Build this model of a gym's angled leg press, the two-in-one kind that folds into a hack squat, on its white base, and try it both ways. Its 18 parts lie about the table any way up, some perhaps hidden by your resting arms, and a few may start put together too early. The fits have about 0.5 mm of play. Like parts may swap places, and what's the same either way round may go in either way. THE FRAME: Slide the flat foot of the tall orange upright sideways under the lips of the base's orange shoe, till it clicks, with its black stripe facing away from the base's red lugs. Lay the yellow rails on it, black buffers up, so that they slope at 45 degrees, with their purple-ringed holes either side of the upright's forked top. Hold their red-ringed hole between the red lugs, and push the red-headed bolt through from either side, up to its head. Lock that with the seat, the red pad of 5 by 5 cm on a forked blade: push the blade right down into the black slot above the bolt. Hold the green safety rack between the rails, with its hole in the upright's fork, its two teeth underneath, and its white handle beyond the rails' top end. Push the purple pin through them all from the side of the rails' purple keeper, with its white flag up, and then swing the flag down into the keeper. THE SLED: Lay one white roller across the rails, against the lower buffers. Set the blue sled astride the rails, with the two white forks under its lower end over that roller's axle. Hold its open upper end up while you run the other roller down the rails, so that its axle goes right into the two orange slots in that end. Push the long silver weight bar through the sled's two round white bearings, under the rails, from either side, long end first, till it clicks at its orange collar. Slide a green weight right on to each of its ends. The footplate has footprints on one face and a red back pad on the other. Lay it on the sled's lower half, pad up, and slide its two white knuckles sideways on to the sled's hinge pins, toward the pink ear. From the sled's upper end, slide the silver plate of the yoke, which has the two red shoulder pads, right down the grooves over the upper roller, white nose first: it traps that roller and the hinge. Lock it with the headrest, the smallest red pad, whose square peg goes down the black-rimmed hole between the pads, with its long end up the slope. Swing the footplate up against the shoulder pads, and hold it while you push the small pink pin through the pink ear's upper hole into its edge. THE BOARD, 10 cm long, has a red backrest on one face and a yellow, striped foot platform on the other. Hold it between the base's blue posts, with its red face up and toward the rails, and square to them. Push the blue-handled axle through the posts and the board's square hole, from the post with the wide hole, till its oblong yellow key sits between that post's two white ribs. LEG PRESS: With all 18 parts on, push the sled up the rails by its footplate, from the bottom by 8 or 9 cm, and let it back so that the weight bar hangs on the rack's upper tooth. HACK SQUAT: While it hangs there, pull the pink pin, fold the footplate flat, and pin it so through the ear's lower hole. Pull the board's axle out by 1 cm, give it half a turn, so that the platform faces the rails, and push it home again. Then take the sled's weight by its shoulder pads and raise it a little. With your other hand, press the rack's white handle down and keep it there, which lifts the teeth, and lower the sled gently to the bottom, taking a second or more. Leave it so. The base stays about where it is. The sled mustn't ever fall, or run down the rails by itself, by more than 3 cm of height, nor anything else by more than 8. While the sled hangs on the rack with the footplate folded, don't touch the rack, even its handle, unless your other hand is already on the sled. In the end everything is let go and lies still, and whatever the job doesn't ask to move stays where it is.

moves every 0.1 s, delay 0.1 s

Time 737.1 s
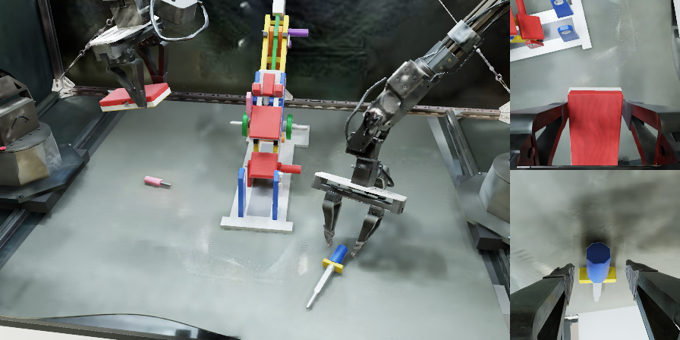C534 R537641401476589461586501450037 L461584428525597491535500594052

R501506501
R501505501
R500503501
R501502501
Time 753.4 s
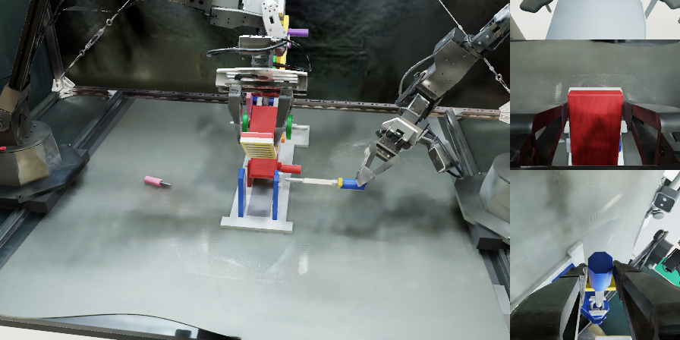C534 R545624424442562447492431428017 L502602423491570429599499486052

R502501499 L501506500
R502501499 L501506500
R501501499 L501504500
L501503500
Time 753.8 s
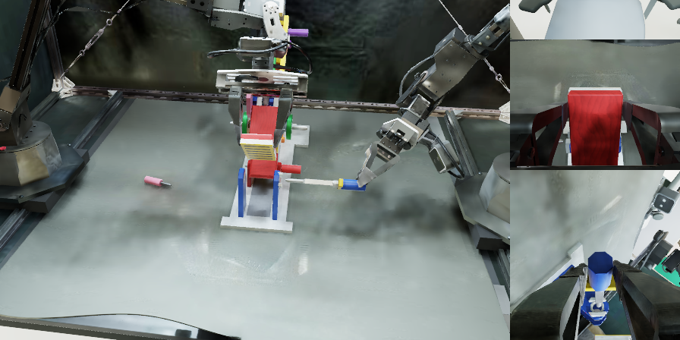C534 R546624424442562447492431429017 L502603423490569429599500486052

L501503500
L501504500
L501504500
L501503500
L501503500
L501502500
L501502500
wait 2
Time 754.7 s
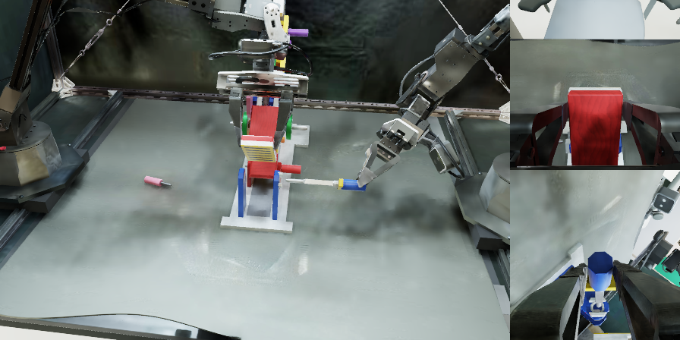C534 R546624424442562447491430429018 L502603423490569428599500486052

hold
L500502501
L500504501
L500506501
L499507501
L498505501
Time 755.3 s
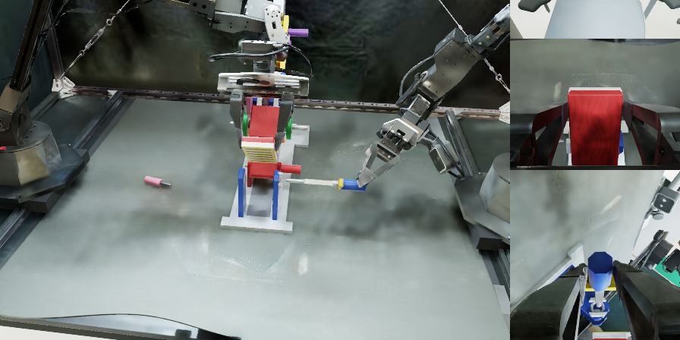C534 R546624424442562447491430429018 L502604423490569428599500486052

L498504501
L498504501
L498504501
L498503501
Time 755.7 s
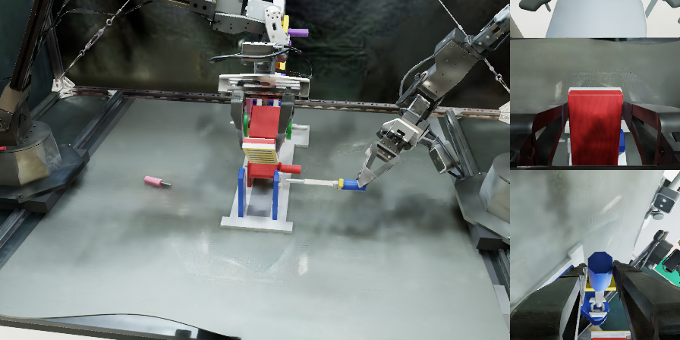C534 R546624424442562447491430429018 L503604423490569429599500486052

L498502501
L498502501
L498502501
L498501501
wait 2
